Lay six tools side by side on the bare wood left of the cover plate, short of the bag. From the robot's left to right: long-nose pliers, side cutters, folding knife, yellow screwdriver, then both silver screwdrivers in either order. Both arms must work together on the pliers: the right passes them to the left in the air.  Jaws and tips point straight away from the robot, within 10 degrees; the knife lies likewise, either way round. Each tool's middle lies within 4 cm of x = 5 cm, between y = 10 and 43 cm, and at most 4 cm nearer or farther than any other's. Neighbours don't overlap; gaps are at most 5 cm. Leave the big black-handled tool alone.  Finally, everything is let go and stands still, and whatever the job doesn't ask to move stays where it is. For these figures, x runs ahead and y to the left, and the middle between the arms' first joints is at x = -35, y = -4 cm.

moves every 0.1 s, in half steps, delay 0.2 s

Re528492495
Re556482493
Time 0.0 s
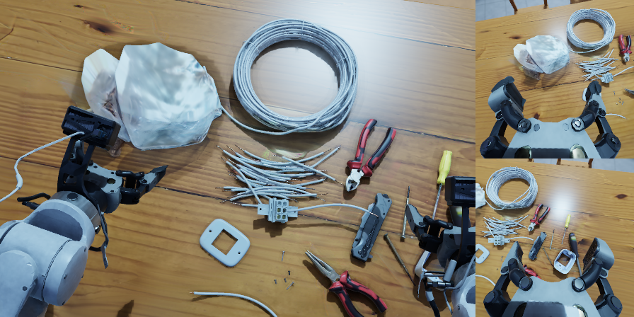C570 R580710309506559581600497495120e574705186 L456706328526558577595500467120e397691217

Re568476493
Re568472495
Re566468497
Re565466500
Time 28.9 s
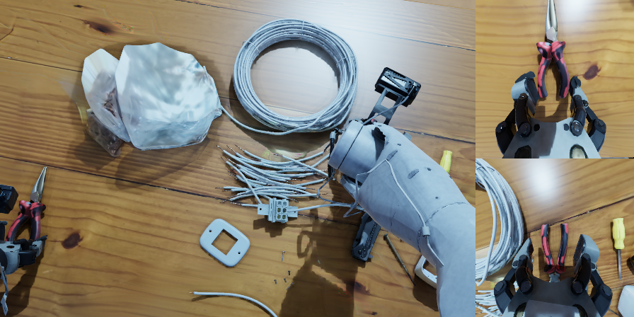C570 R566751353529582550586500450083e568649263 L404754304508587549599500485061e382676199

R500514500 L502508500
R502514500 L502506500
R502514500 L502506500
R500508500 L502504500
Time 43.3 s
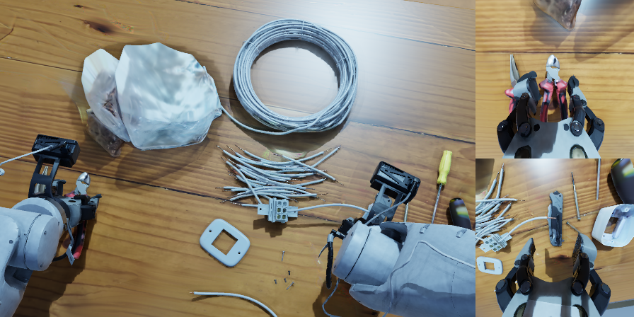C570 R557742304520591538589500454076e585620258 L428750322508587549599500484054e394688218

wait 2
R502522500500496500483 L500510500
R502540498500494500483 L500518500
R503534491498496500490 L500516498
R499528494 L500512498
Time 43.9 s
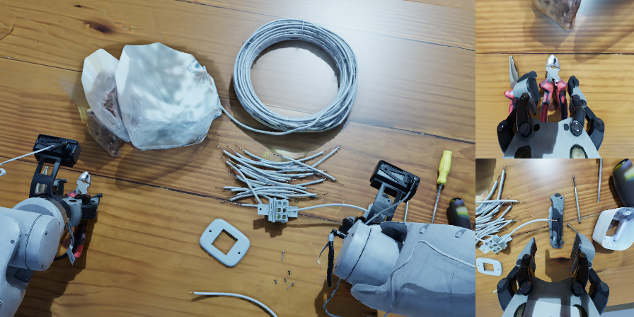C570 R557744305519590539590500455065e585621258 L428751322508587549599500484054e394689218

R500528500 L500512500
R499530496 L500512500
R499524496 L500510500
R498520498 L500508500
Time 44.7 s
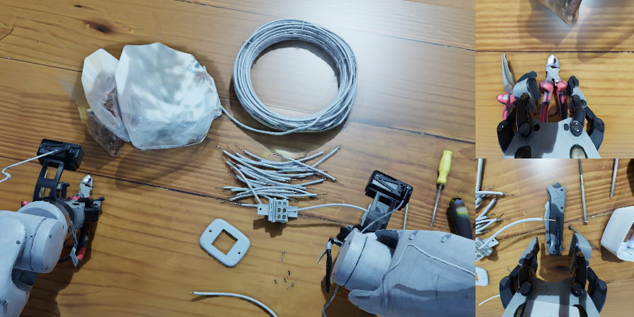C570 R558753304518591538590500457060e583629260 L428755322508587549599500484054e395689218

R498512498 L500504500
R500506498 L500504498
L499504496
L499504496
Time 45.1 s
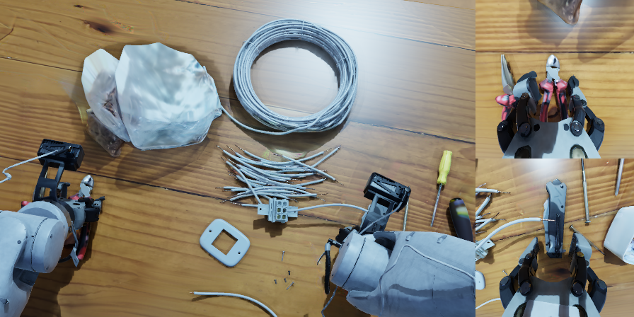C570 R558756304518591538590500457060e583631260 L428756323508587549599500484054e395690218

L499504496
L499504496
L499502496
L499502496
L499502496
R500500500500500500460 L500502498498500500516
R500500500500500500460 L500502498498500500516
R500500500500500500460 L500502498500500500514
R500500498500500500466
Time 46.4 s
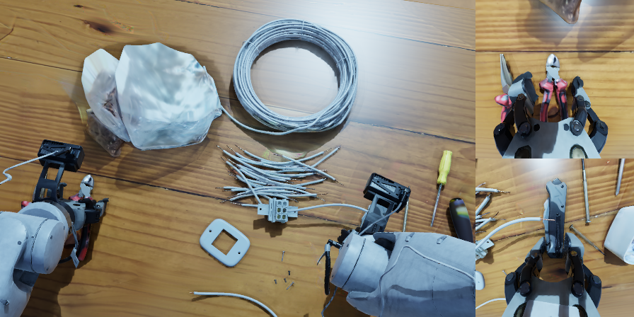C570 R557756304518591538590500457034e583630260 L428756322508587549599500484069e395689218

R518478485 L500442500
R535460476 L519416515502498488500
R544446471 L538410522502498475500
R524434486503498504490 L541428528504496473500
R497426509503498506490 L539450526504496475500
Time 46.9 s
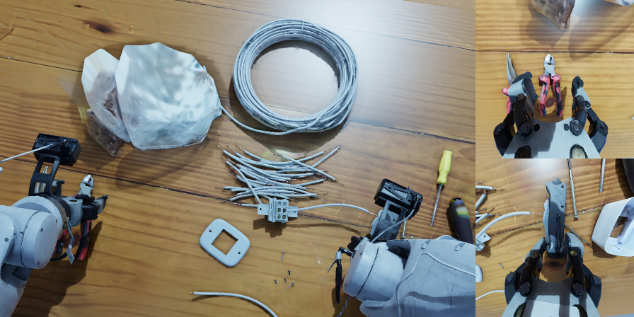C570 R562751299518591538590500457034e587625258 L431746322513587547599493484069e394688219

R487422518503498508490 L540464520500498476500
R490446516503498506490 L525474516502498486500
R476454526507494517490 L532468521503498479500
R455452536507492533490 L553456524500496465500
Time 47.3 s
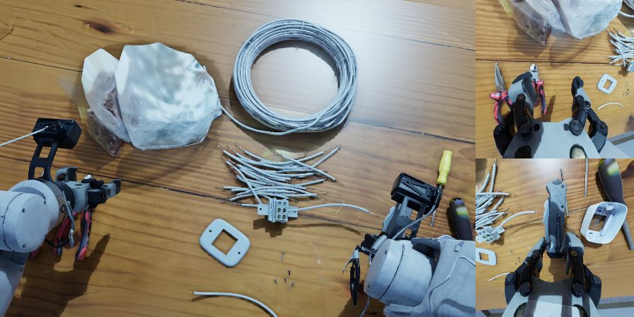C570 R563738299514591538591504458034e593615252 L439737325527584547596476486069e397690221

R453446546510492537490 L558448531500496462500
R455446548512492537490 L558448531500496462500
R455448548510492537490 L558450531500494462500
R455448548510492537490 L559450529500494462500
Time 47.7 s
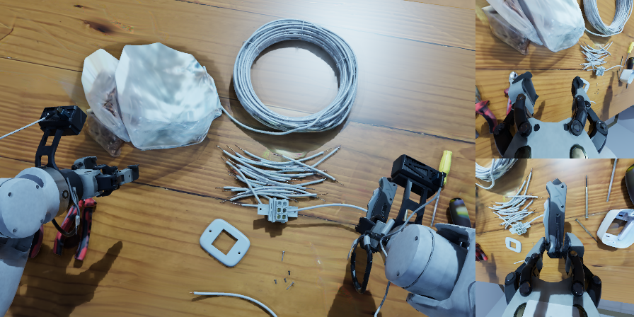C570 R554730305491590543590526464034e598611247 L450730329546576546588454488069e402693224

R455448548512492537490 L559450529499496460500
R455448546510492537490 L557448529499496460500
R455450544508490537490 L555450529500494462500
R455452546510490537490 L558448531500494462500
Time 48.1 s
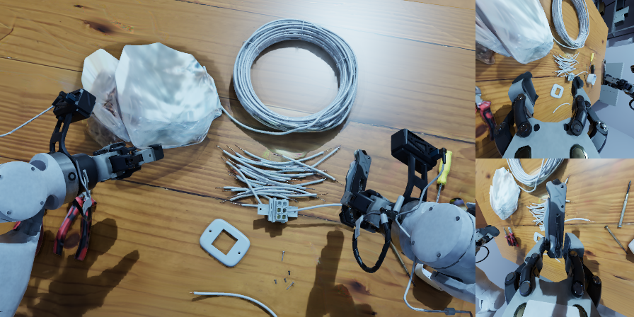C570 R544720313464581547581552473034e604612243 L463721333565561546571430492069e410696227

R457452546510492535490e514536500 L557448529500496462500
R455454544508492535490 L557448529500494462500
R453450544508492539490 L557450529499494460500
R455452544510492537490 L559450527499496460500
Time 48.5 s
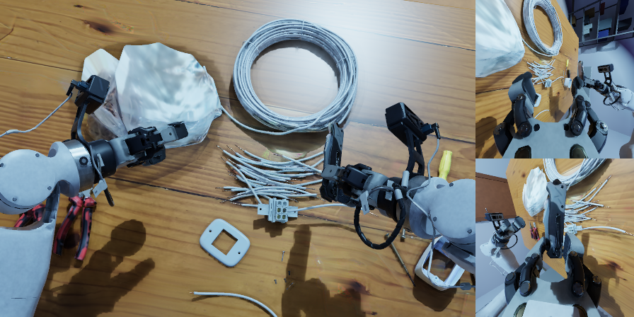C570 R534710321440565547566573482034e606618242 L476711338578541547549413495069e420698231

R455454544510492537490 L555452529498494462500
R452454542508490537490 L557450529498494462500
R452454540508490537490 L557448527499496460500
R452454542508492537490 L557450527499496460500
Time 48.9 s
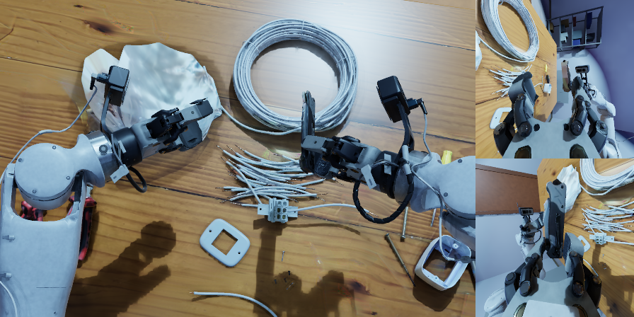C570 R525701328424546546547588490034e606625245 L487703342584522549526404498069e430699233

R452454542508492537490 L555452527498494462500
R452454542508490537490 L557450527497494460500
R470472527506494521490 L533468517498498476500
R490492512503500506490 L508490509499498494500
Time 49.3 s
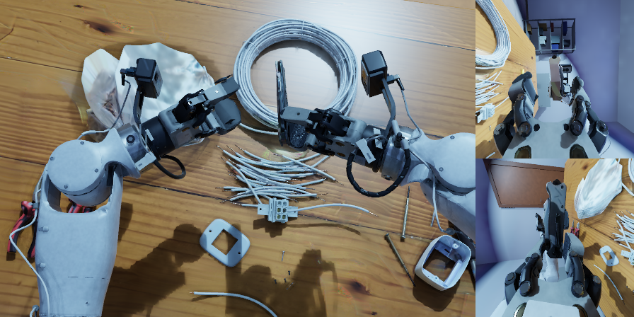C570 R514691337410517541518598499034e600636251 L501692347586495551494400500069e442699236

R498496502 L495496505
R498494502 L495496505
R498494502 L497496505
R498494502 L497496505
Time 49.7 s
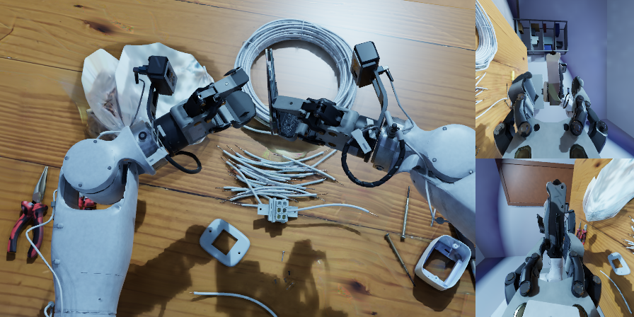C570 R512689339409512540513599500034e597640253 L504690348585490552488401500069e446698237

R498494502 L496496503
R500496500 L498496502
hold
hold
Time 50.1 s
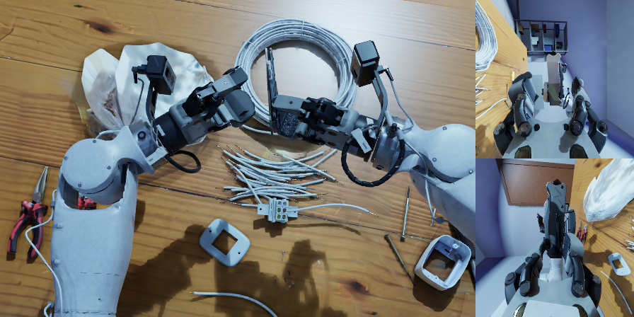C570 R512689339409511540513599501034e597640253 L503690349585490552488401500069e446698237

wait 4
L516498510500500500491
L529496517500502500491
L526496512502502500494
L524498510
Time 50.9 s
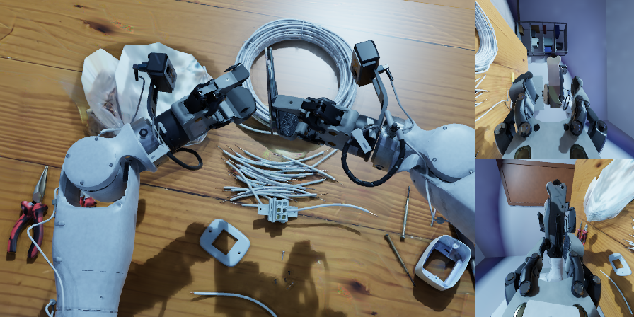C570 R512689339409511540513599501034e597640253 L505690350584490553488401500064e447697238

L524500510
L526498508
L519498507e492496513
L517500505e488496512
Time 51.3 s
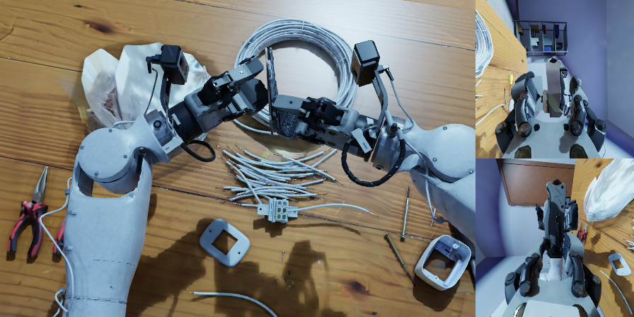C570 R512688339409511540513599501034e597640253 L509689353584489553488401499061e448696241

L515502506
L515500506
L515498506
L512500502
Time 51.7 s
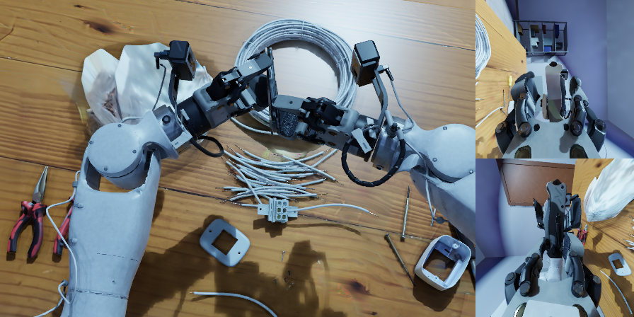C570 R512688339409511540513599501034e597640253 L512689355584489553488401500061e448695243

L508500501
L504502499
L504500497
L504502497
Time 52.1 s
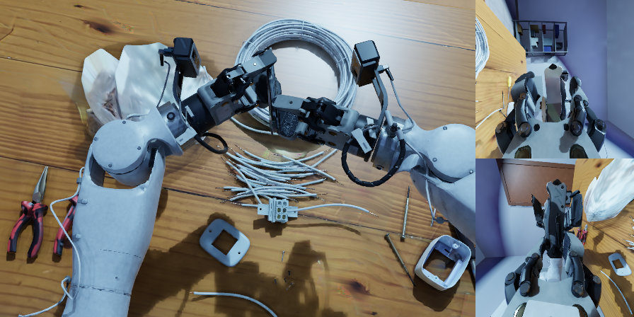C570 R512688339409511540513599501034e597640253 L514688355584489553487401499061e448694244

L504502497
hold
hold
L500502500500500500460
L500502500500500500460
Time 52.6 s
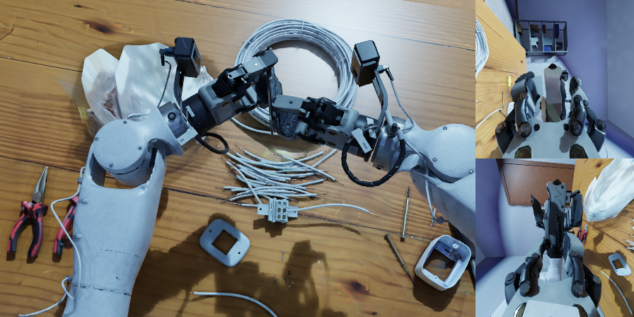C570 R512688339409511540513599501034e597640253 L514688355585489552488401499061e448694244

L500500500500500500460
L500500500500500500462
L500500500500500500461
L500500500500500500461
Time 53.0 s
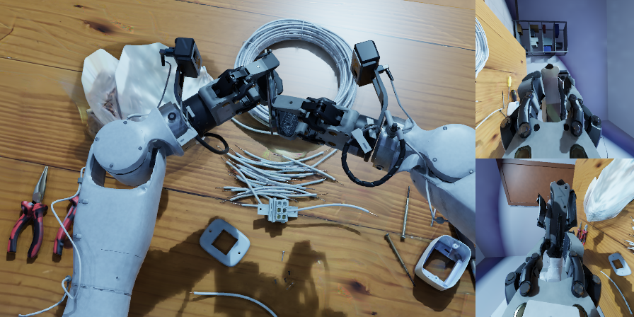C570 R512689339409511540513599501033e597640253 L514688355585489552488401499039e448694244

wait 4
R500500500500500500518
R500500500500500500518
R500500500500500500515
hold
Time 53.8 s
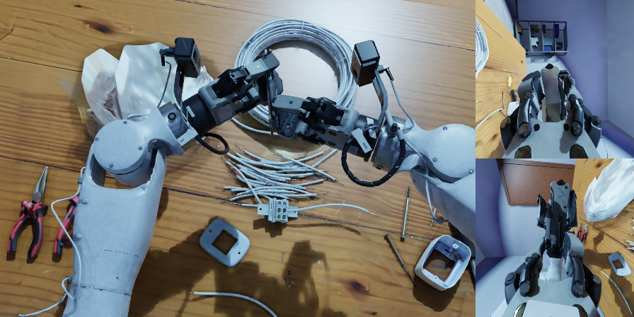C570 R512688339409511540512599501040e597640253 L514689355585489552488401499040e448694244

hold
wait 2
R525500490 L477504485500500502490
R551496477 L455508471501500504490
R570508480496502487500 L445524471501502516490
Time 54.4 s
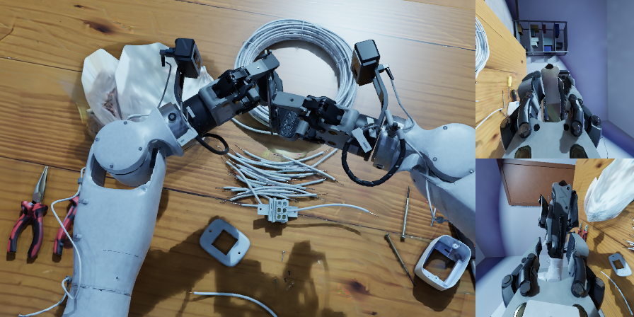C570 R512688339409511540512599501050e598639252 L513689355585489552488401499040e448695244

R570522484492504475500 L449532476501502528490
R547514492495502481500 L467522485502500524490
R544518497494502477500 L470522481504502526490
R550532496491502467500 L462532476504504534490
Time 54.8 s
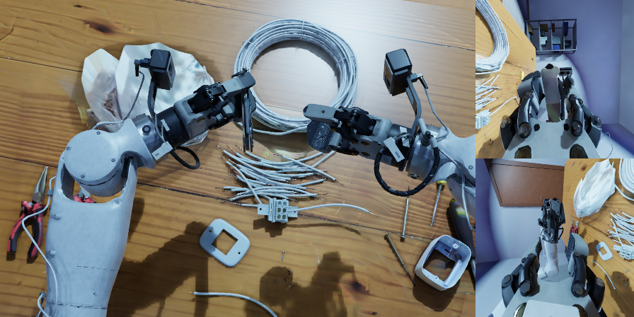C570 R525690335411522541522597497050e604635247 L504693350586500551501400499040e441698239

R561532498492504463500 L451536474502504536490
R559532499492504463500 L453536473504504536490
R559532499490504463500 L453536473504504538490
R559532499490504463500 L455536473502504538490
